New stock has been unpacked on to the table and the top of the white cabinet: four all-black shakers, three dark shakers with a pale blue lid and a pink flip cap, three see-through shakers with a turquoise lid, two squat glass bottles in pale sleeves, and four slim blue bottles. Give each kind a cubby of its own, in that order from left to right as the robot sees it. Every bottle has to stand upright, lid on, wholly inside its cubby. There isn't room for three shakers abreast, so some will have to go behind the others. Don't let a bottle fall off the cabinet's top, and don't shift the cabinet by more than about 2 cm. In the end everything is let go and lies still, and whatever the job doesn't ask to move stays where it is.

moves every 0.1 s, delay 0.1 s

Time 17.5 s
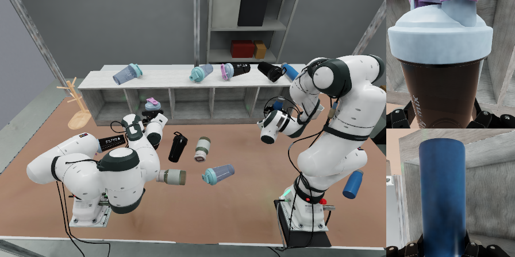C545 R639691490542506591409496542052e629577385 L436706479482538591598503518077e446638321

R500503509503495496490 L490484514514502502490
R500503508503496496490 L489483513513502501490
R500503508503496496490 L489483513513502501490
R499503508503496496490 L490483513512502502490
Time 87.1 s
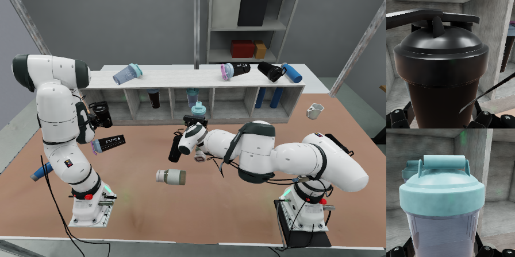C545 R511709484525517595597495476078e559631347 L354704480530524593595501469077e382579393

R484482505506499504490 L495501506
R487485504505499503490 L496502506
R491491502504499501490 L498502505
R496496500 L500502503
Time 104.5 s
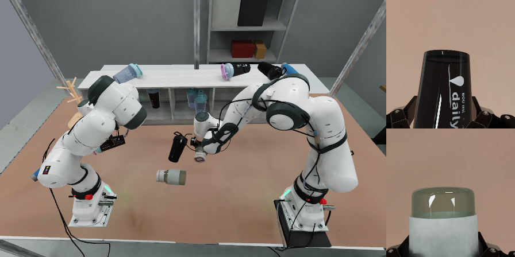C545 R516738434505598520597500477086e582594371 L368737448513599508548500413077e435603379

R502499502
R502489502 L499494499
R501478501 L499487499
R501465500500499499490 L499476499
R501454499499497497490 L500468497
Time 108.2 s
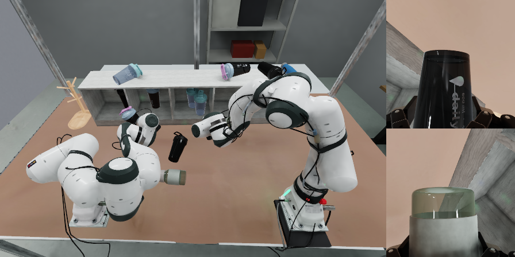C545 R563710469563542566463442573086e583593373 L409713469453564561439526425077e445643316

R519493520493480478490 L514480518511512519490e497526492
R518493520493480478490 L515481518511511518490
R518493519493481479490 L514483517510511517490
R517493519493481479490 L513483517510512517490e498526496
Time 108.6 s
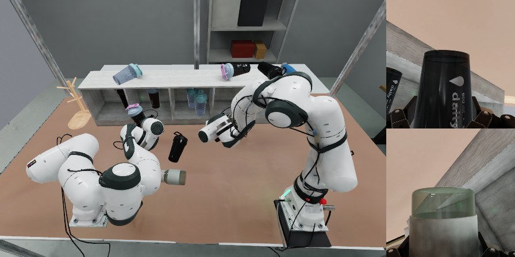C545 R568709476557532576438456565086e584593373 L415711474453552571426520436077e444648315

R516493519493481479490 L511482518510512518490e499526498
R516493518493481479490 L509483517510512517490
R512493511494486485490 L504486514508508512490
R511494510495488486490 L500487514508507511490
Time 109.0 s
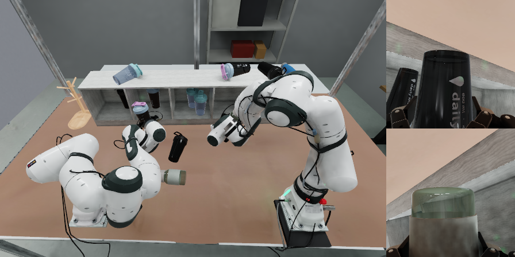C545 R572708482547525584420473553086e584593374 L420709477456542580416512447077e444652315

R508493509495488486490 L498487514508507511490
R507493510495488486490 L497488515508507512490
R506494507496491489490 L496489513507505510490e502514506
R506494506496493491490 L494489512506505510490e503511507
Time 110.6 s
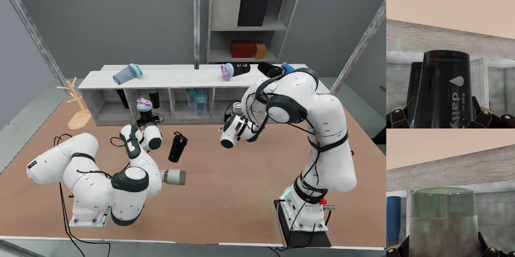C545 R576707489531519593405499532086e587591376 L421706483465526590407499464077e446660319

R501498499 L501496500
L502498499
R498502499 L502500498
R498503500 L502501498
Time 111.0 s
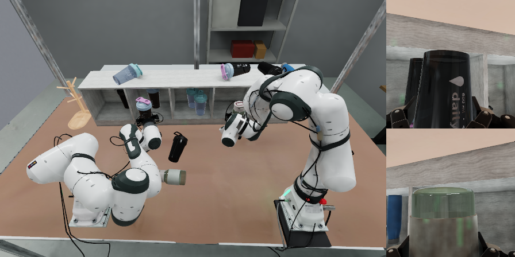C545 R577705489531521593405500532086e590590376 L420705484464524590407500463077e446661319

R499502501 L500501498
R500501501
R500501502 L498501499
L498501499
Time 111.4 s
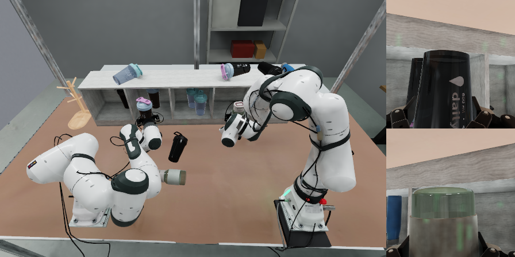C545 R577706489531521593405500532086e590589376 L421705484465524591407500464077e446661318

hold
hold
hold
hold
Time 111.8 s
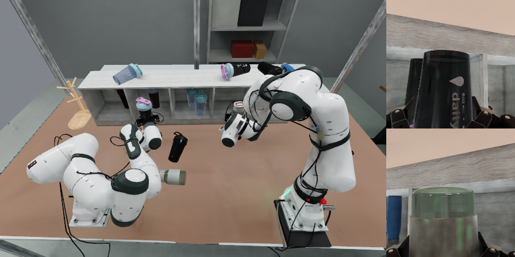C545 R577706489531521593405500532086e590590377 L421705484464524590407500463077e446661318

R503502515 L495500514500500498490
R507503529 L490501528501500497490
R507504530 L490501530501500497490
R509504538 L489504539501500497490
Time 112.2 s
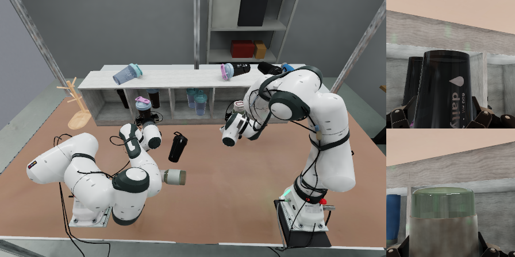C545 R578706492531520593405501531086e589590378 L419704486464523590407501462077e447661321

R509504543 L490507545
R509504545 L492507548
R510504548 L491507551
R510504548 L490506551
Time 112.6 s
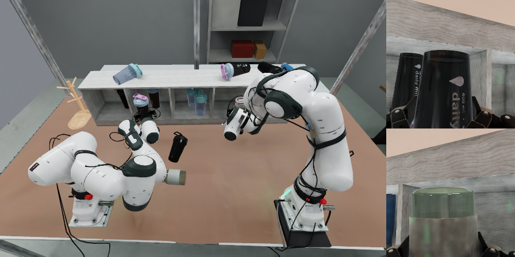C545 R582706503531521593405501532086e589593383 L414705496463523590408503461077e452661334

R508504545 L491505548
R504503535 L496503538
R502504530e496513515 L498504532498503500490
R500505525e497512514 L501505527498503500490
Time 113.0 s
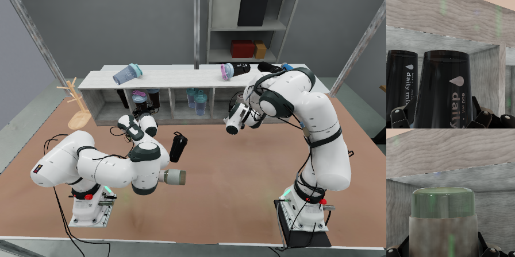C545 R587707515532521593405502532086e588597389 L409706508462523590408504461077e455661349

R500506522 L501505524498503500490
R499507520 L501504522
R498506516 L501503520
R497507513 L502504518
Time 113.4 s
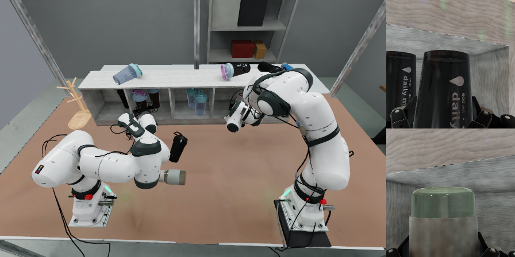C545 R588708520532520593405502532086e588599392 L408707512463523590408504461077e455661355

R496508511 L502505516
R495507509 L503504514
R495509507 L504505512
R495510505 L504507510
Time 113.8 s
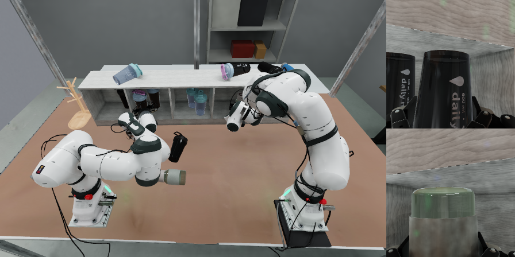C545 R589709522532520593405502532086e588601394 L407708514463524590408504461077e455661358

R495510504 L503508509
R495508504 L502508509
R495505504 L502506509
R496504504 L502504510
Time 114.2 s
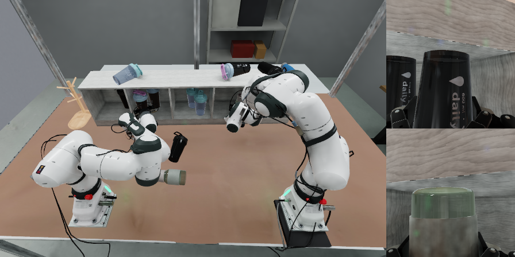C545 R589711523532520593405502532086e587602395 L408710514463525590408504461077e455661358

R496504504 L502503510
R496504504 L502503510
R497504503 L501502510
R498504501 L501502509
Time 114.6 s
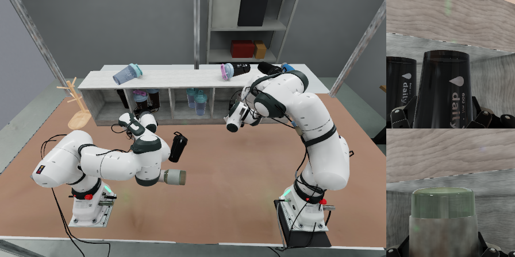C545 R588711523531520593405500532086e587603395 L408710515464525590408503462077e455661359

R499504500 L500502507
R500504499 L501502504
R500504499 L501502500
R500504499 L502502498
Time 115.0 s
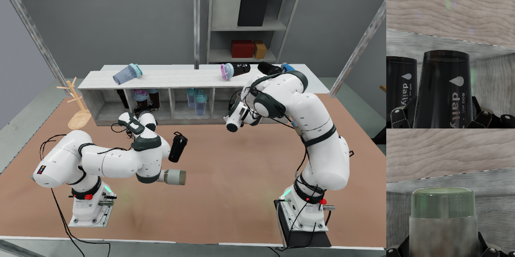C545 R588711524531520593405500532086e586603395 L408710517465524591407503463077e455661362

R500504499 L501502497
R500504499 L501502497
R500504499 L501502497
R500504499 L502502497
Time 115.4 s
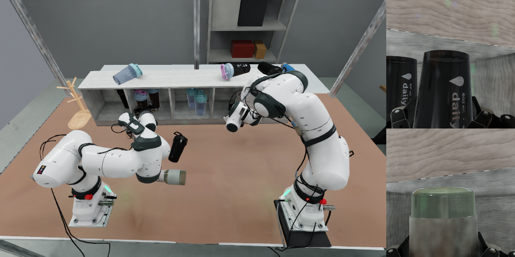C545 R588711524531520593405500532086e586603395 L408710517465524591407503463077e455661362

R500504499 L502502498
R500504499 L502502498
R500504499 L502502498
R500504499499500500514 L501502498500499500514
R500504499 L501502498500499500510
R500504499 L500502498500499500510
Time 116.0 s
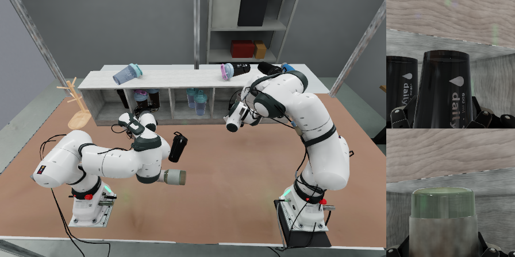C545 R588711524531520593405500532086e586603395 L408710517465524591407503463078e455661362

R500503499 L499502499500499500507
L497496501
R502496500 L495493502
R502494500 L496493503
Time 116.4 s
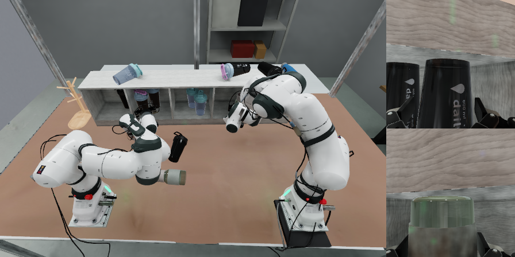C545 R587713524531521593405500531089e586605396 L409712516465525590407503463087e455662360

R502494500 L497494502
R502494499 L498495502
R501495499 L498498501
R501496498
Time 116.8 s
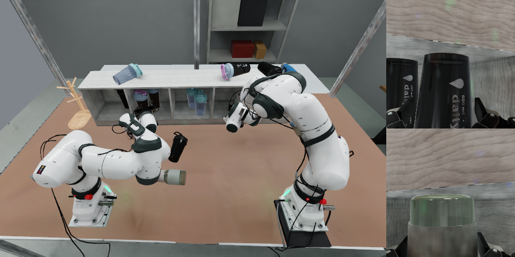C545 R587713524531521593405500531089e586605396 L408711517464524590407503463087e455662360

R498496487 L503501489
R494497476 L508501478
R490496462 L513499465
R487496451 L516498453
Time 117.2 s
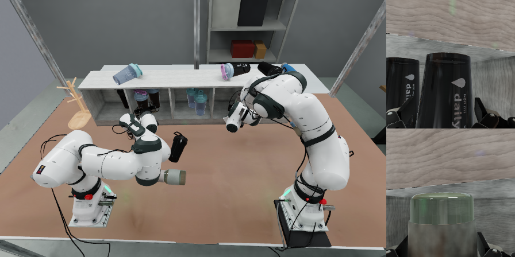C545 R587712523530521593405500531089e586604395 L410710515464524590407503463087e455663358

R488496453 L513497455
R489491450 L511492454
R492486450 L509486455
R494482448 L508483454
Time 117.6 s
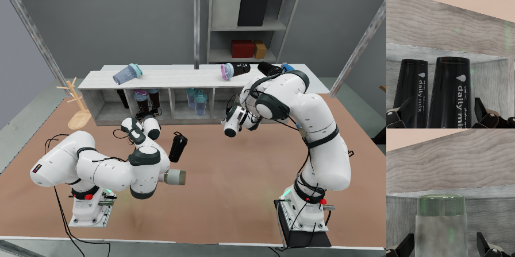C545 R581712512529521593405500530089e586599389 L416709504465524591407504463087e454663344

R499484459 L505487464
R500479459498504503500 L507489465493499501500
R501474460496505506500 L510492466488499502500
R500469459494506508500 L512495466483499503500
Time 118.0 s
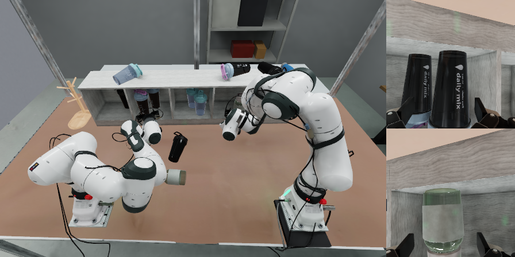C545 R577707502529522593405496531089e589593383 L419704494465522591407503463087e451661330

R500461461492507508500 L517501463478500504500
R501456464491507509500 L521507460474500503500
R501454467490507509500 L523511459473501503500
R502453471488508509500 L525514459472502502500
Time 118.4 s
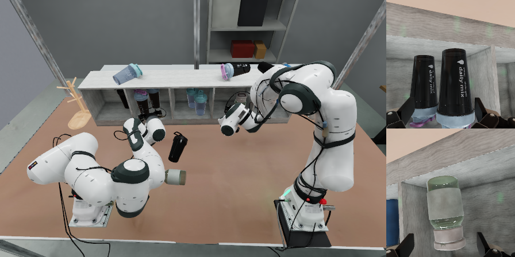C545 R575696495532529590408488537089e599584377 L425700488462531587408495462087e448652323

R501454474487508509500 L526516460472503502500e482415494
R500455477486507510500 L526516461473504502500
R498456481486507510500 L528517461473504501500
R497457485486507510500 L531517462473505501500
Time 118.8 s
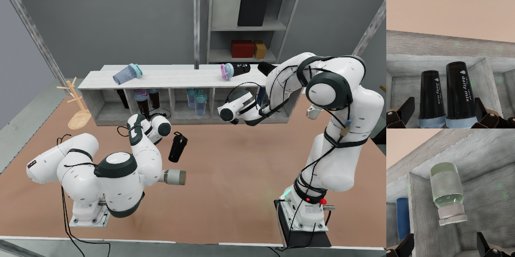C545 R575681490536542584413481546089e615575372 L433701479461546580408486463087e445637318

R496458489486506509500 L534516463473506500500
R494457496486506509500 L539515464473506500500
R494457501486507510500 L541514464473507500500
R495461504487507509500 L539513467474507499500
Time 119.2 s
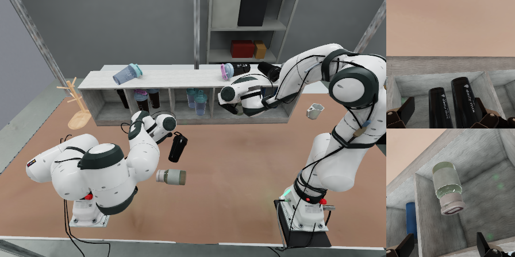C545 R574668488535556575419478555089e626572369 L441704469461560570408478468087e440624316

R496461510487507509500 L540512466474507499500e478437526
R496462514487507509500 L541511464473507499500
R496466514488506508500 L539509467475507498500
R496467519488506509500 L541508466474507498500
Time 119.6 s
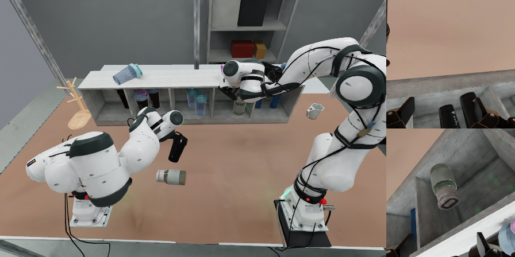C545 R573655492532569565427474563089e631571368 L450707460462572559408471475087e436614319

R496468522488506509500 L541507466474508498500
R496473523489505508500 L538505470476507498500
R496475529490505508500 L540504472476508498500
R495478534490505508500 L542505471475508498500
